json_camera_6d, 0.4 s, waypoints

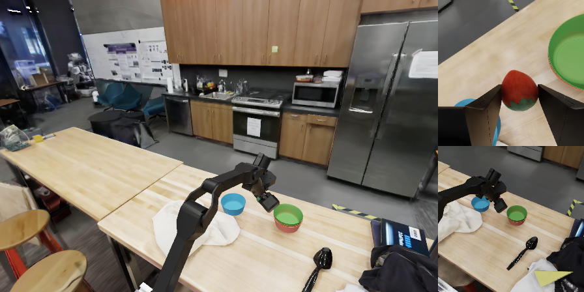R 184 217 915, 35 52 78, 53 58 -62, 38. Camera 723, -5 -90 -44
{"arm": {"position": [0.184, 0.217, 0.915], "rotation": [0.774, -0.629, 0.071, 0.526, 0.577, -0.624], "gripper": 0.038}}

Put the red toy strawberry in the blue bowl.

{"arm": {"position": [0.091, 0.215, 0.952], "rotation": [0.484, -0.763, 0.429, 0.835, 0.255, -0.488], "gripper": 0.032}}
